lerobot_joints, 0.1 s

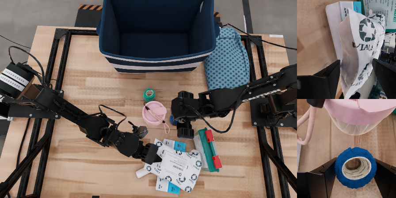R joints 9 102 52 -14 4 9, -45 -79 32, 1 44 -90, 100 -3 -1, 48. L joints -25 113 54 26 -3 -93, -205 2 71, -30 -78 -55, -18 -51 84, 46. Camera -226 27 797, 32 1 -95, 4 -100 0
{"right_j1.pos": 9.4, "right_j2.pos": 101.8, "right_j3.pos": 52.4, "right_j4.pos": -14.3, "right_j5.pos": 4.5, "right_j6.pos": 9.1, "right_grip.pos": 60, "left_j1.pos": -25.0, "left_j2.pos": 112.7, "left_j3.pos": 53.8, "left_j4.pos": 26.0, "left_j5.pos": -3.1, "left_j6.pos": -92.9, "left_grip.pos": 57}

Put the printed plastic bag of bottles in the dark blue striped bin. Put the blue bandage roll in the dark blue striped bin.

{"right_j1.pos": 9.1, "right_j2.pos": 98.8, "right_j3.pos": 53.9, "right_j4.pos": -18.8, "right_j5.pos": 4.3, "right_j6.pos": 8.8, "right_grip.pos": 7, "left_j1.pos": -25.0, "left_j2.pos": 108.9, "left_j3.pos": 55.1, "left_j4.pos": 20.6, "left_j5.pos": -3.1, "left_j6.pos": -93.1, "left_grip.pos": 1}
